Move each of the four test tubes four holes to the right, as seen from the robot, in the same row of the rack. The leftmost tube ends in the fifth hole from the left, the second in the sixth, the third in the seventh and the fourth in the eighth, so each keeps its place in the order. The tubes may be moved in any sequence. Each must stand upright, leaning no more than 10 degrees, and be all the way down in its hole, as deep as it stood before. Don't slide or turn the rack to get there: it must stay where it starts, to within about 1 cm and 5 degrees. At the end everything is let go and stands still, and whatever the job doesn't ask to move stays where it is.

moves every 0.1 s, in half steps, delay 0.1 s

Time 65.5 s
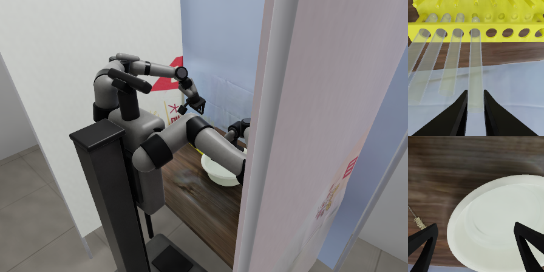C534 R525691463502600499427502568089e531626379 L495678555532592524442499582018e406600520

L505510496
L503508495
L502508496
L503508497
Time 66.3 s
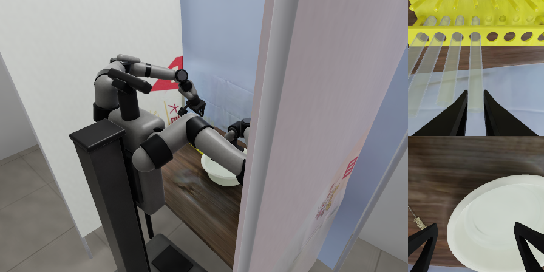C534 R525691463502600499427502568089e531626379 L495681554532592524443499582018e406601521

L503510497
L503506497
L503504497
hold
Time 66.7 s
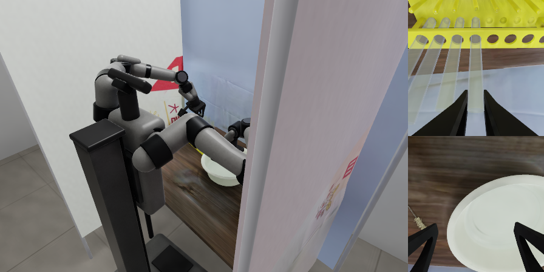C534 R525691463502600499427502568089e531626379 L495682554532592523443499582018e406602521

hold
L502500499499500498514
L502500499499500498511
L502500499499500498506
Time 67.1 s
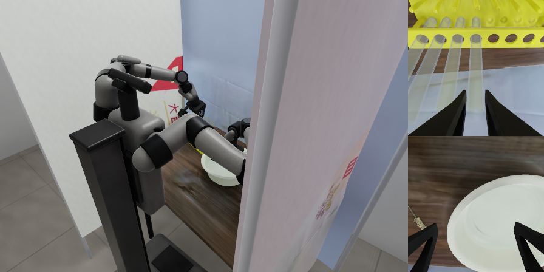C534 R525691463502600499427502568089e531626379 L495682554532592523443500582025e406602521

hold
hold
hold
L490490495
L481480493
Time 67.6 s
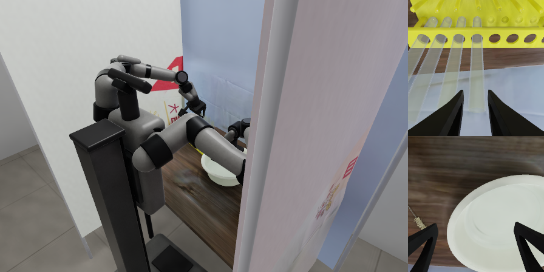C534 R525691463502600499427502568089e531626379 L495682554533592523443500582028e406601521

L470466486
L464456483
L477472488
L490490501
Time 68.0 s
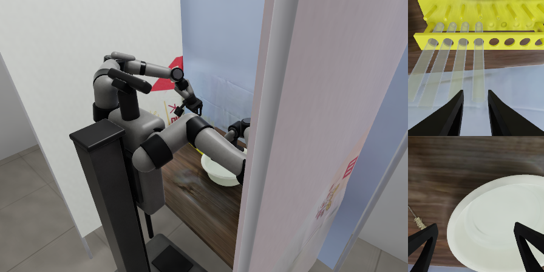C534 R525691463502600499427502568089e531626379 L491677550534591522444501583028e401598519

L494500502
L496500501
hold
L470474481501500502540
L445448460501500502540
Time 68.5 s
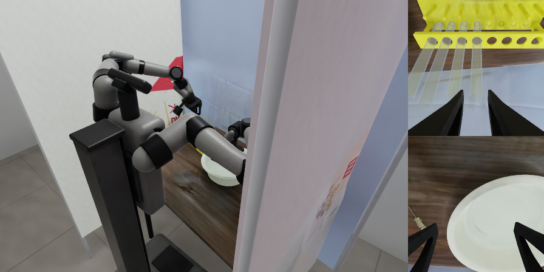C534 R525691463502600499427502568089e531626379 L489675550534592522443501582035e399596518

L459454477500500500540
L484478503503498500529
L497500503501500502517
L499502498500500500506
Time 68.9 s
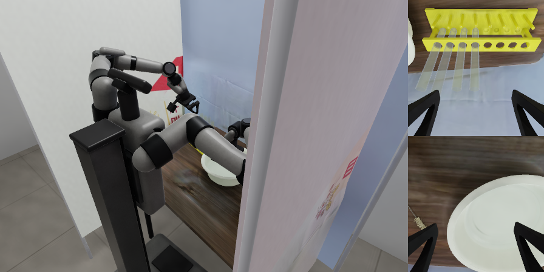C534 R525691463502600499427502568089e531626379 L483669547533591523443500582086e392591515

hold
L499502496
hold
hold
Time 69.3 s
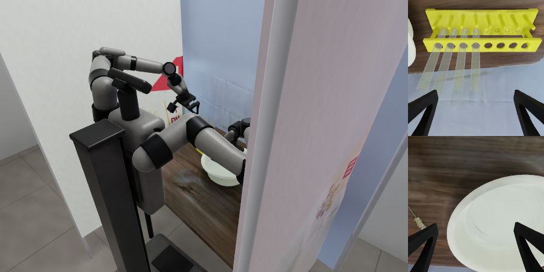C534 R525691463502600499427502568089e531626379 L483669546533591523443500582088e392592515

hold
hold
hold
hold
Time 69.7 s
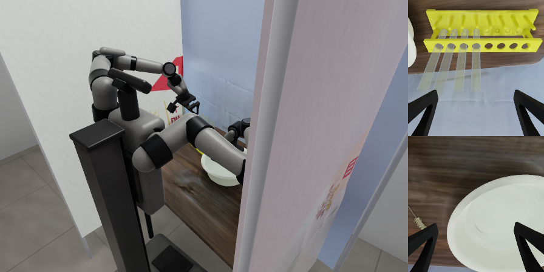C534 R525691463502600499427502568089e531626379 L483669546533591523443500582088e392592515

hold
hold
hold
hold
